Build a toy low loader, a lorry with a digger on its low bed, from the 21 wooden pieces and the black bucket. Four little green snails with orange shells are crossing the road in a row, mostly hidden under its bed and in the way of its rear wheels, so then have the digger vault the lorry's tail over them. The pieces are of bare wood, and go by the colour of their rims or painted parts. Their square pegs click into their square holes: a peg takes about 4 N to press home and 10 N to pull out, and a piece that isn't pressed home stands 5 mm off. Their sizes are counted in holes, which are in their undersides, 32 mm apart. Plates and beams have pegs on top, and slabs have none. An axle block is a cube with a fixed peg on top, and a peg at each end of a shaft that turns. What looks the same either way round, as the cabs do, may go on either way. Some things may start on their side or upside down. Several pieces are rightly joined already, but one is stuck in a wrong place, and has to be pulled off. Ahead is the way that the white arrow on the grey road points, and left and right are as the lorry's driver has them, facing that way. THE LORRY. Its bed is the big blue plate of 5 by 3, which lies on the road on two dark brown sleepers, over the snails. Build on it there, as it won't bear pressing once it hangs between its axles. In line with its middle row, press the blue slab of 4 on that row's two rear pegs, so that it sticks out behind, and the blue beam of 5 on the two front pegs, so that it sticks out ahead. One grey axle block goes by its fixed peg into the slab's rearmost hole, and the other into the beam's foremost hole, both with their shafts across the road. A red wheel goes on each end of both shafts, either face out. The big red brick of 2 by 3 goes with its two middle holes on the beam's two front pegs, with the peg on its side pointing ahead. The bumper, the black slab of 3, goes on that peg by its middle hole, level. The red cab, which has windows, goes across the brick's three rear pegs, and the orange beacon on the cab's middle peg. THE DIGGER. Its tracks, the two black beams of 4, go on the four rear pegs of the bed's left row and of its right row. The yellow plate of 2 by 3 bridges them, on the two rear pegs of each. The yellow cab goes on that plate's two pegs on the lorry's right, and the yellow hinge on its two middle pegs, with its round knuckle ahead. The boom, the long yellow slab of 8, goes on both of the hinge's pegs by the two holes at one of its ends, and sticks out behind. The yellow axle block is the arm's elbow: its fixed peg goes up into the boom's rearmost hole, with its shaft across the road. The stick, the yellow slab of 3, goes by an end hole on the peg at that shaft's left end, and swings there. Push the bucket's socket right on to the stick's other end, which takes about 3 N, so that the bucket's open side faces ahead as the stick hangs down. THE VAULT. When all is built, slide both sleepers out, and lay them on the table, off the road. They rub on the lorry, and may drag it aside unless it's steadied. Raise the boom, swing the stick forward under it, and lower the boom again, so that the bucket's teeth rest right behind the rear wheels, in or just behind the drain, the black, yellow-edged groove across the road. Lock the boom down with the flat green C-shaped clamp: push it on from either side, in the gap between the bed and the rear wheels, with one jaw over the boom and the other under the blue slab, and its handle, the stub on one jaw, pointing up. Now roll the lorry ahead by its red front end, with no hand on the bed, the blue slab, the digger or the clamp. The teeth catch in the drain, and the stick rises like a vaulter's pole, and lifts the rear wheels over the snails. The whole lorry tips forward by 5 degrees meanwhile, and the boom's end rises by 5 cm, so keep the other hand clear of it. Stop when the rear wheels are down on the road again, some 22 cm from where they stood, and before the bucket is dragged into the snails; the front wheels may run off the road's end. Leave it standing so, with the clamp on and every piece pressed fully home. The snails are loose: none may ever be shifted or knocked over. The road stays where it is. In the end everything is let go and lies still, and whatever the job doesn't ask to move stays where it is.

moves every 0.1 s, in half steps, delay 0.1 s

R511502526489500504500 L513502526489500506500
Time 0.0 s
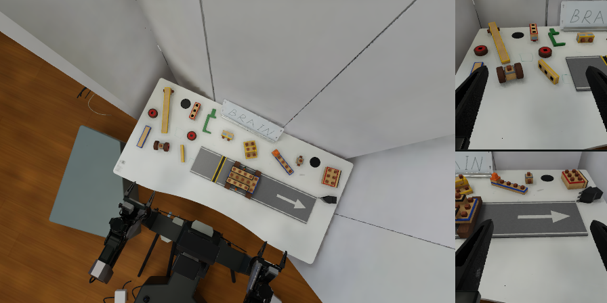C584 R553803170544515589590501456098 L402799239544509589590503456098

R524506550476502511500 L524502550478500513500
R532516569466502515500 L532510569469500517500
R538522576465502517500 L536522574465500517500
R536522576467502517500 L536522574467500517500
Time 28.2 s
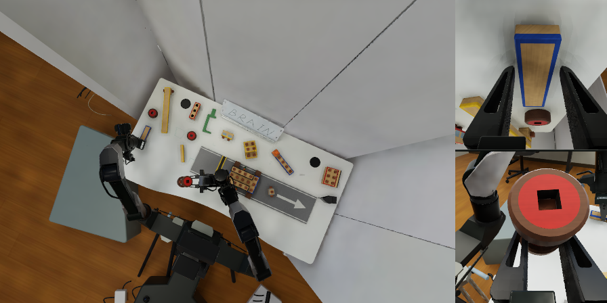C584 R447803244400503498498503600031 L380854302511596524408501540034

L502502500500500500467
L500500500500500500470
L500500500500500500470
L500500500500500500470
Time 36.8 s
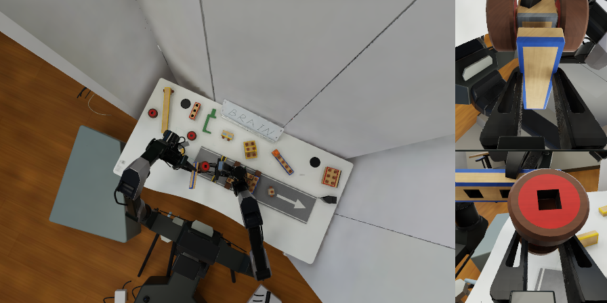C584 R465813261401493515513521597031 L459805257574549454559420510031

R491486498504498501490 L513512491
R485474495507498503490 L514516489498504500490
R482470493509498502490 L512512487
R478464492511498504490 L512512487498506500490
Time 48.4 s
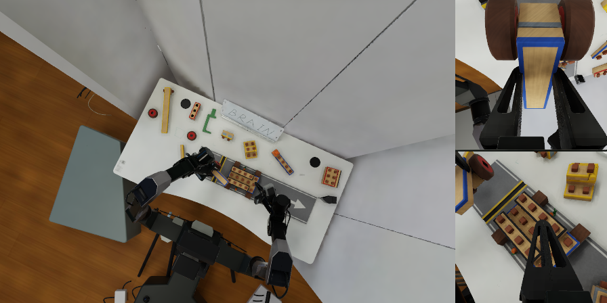C584 R533808242456551574590525536000 L484823255548586485564477573031

R561488479489526486500 L528518498494480520490
R576486472486532482500 L536518495494478522490
R576480472488532482500 L538522496495478524490
R548484484494520489500 L524518495495488515490
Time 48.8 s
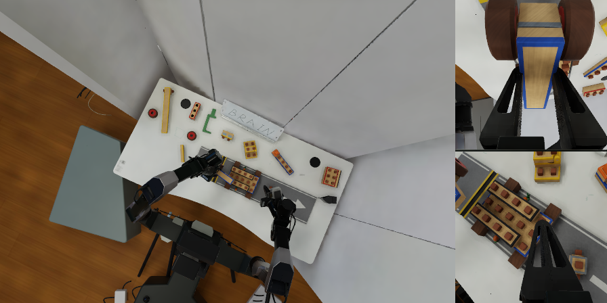C584 R545808237476563574597518516000 L488825255537592488554489584031

R546486485492520489500 L526518497495488515490
R561490477487526486500 L526520499494480522490
R576488472487532484500 L535534499495482517490
R576484472489532484500 L532556496495486515490
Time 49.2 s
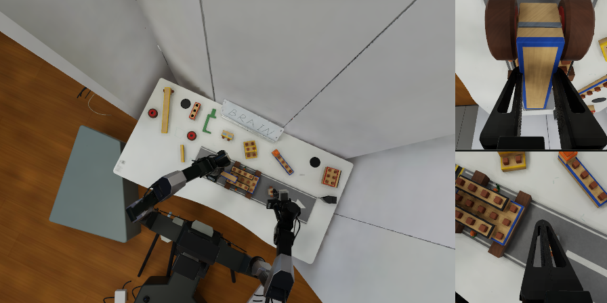C584 R556806233495570572600509499000 L493827256529595489544497590031

R547494482485522489500 L512556500496492511490
R521504494483514495500 L504542507
R480514510487496505500 L500518508
R445524521490482512500 L501504506
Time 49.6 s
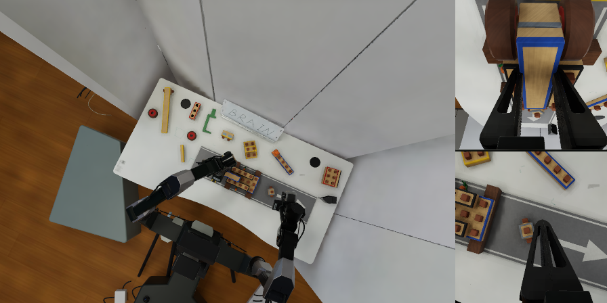C584 R562805232505575565599504488000 L494836255523597488541502591031

R435528523491478516500 L503500504
R435530523491478516500
R434530526491478516500
R437530523491480514500
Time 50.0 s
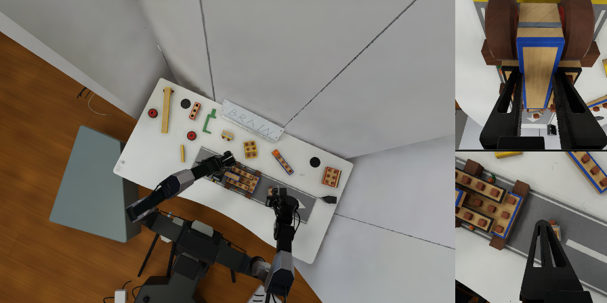C584 R549809236487578562599514503000 L494836256523597488541502591031

R437530523491478514500
R433530524491476514500
R439530523491478514500
R437532523491478514500
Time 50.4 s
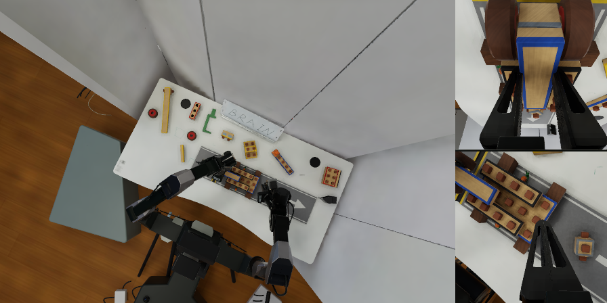C584 R536813241470578555596524517000 L494836256523596488541501591031

R435532523491478514500
R437530523490478512500
R437532523490478512500
R433532524491478514500
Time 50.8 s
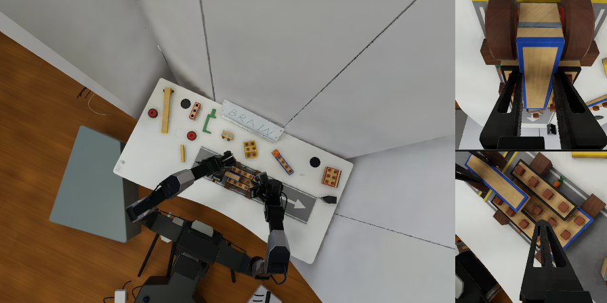C584 R524817245456577547590534529000 L494836256524596488541501591031

R439532521491480514500
R445532519490480512500
R453530518492482510500
R457528517492486510500
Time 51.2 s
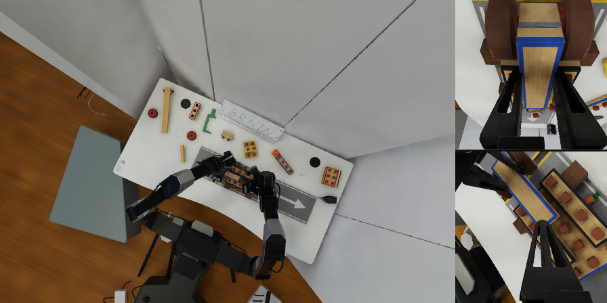C584 R513821249444574537581543539000 L494836256524596488541501591031

R467524511493490507500
R479526506495492505500
R486526503496494503500
R490526502
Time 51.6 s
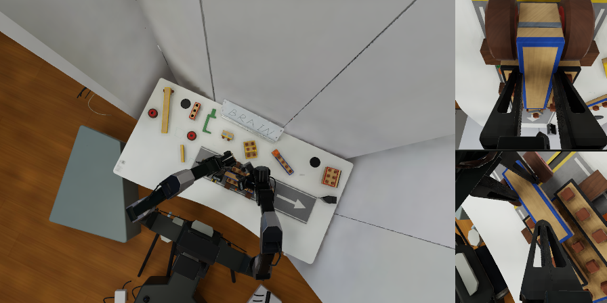C584 R508825251439573531578547542000 L494836256524596488541501591031

R490522502498496502500
R492518502
R494520501
R492520500496498501500
